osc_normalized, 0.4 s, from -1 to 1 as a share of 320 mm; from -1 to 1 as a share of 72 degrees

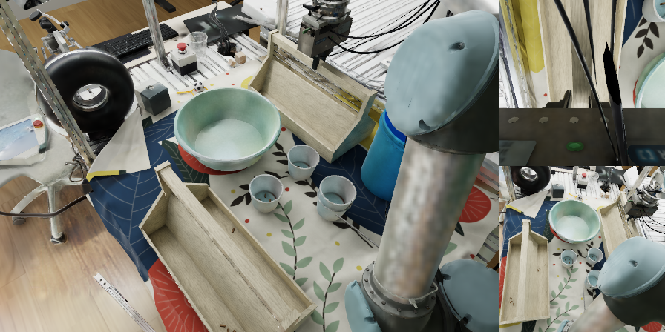R 596 -238 188, 0 0 -100, 1 100 0, 22. Camera 130 399 705, 47 -40 -79, -63 -77 1

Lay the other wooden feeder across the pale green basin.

[0.003, 0.013, 0.161, 0.001, 0.001, -0.045, 1.00]
